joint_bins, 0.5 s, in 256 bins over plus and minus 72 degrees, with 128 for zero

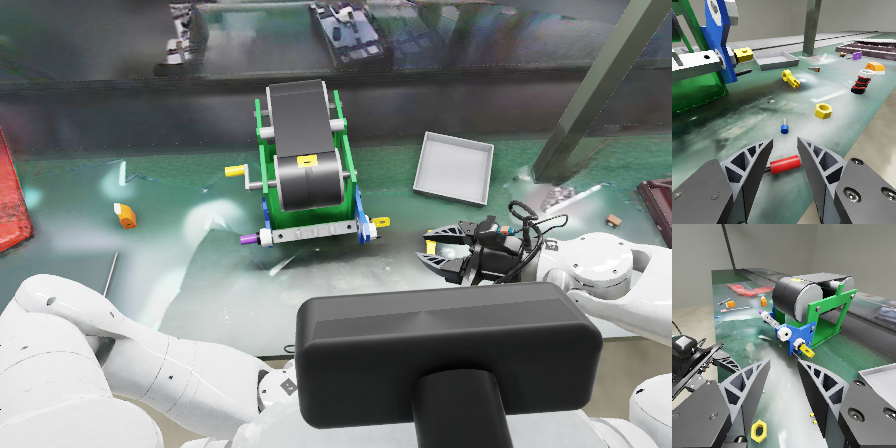R joints -57 -12 13 -111 52 -9 16, 361 -131 169, 44 78 -44, 87 -49 0, 35. L joints 40 -57 39 -103 -57 -22 51, 290 -19 29, 66 -55 -50, -64 -77 0, 40. Camera 11 48 872, 50 -3 -87, -5 -100 0

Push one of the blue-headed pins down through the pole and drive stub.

128 128 128 128 128 128 128 101 129 124 126 133 125 128 126 115
